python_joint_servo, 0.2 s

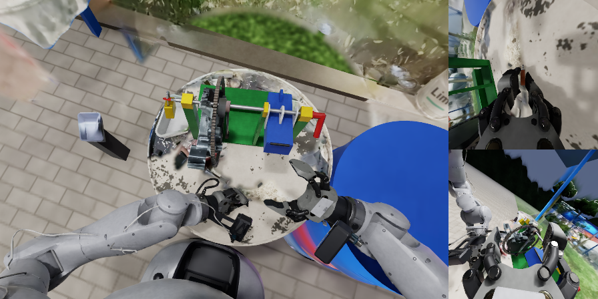R joints -4 -17 -14 -114 -59 -11 -53, 336 -83 309, 8 96 27, 80 -23 55, 90. L joints 77 -60 -42 -117 116 -39 -22, 316 -35 24, 39 -68 -61, -75 15 -65, 8. Camera 233 -4 805, 27 8 -96, 28 -96 0
right.servo_j([-0.075, -0.292, -0.238, -1.991, -1.023, -0.200, -0.919])
right.gripper.move(0.090)
left.servo_j([1.335, -1.053, -0.732, -2.049, 2.033, -0.675, -0.382])
left.gripper.move(0.008)

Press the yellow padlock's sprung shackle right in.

left.gripper.move(0.024)
